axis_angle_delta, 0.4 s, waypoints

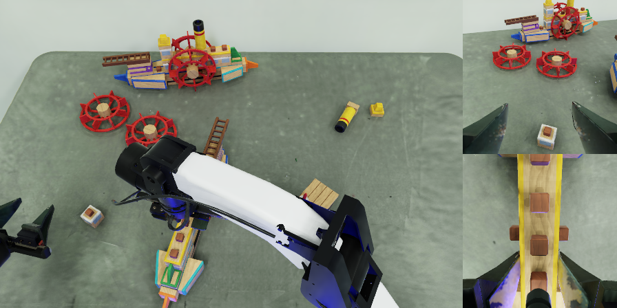R 271 79 91, 13 -4 -99, -25 -97 0, 31. L 246 330 188, 91 -20 -36, -21 -98 1, 59. Camera -7 -8 715, 57 0 -82, 1 -100 0

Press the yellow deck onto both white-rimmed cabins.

right position: -0.2 -0.1 -0.1; rotation: -0.41 0.91 0.00 1.2; gripper: 5.1
left position: 0.0 0.0 0.0; gripper: 6.0
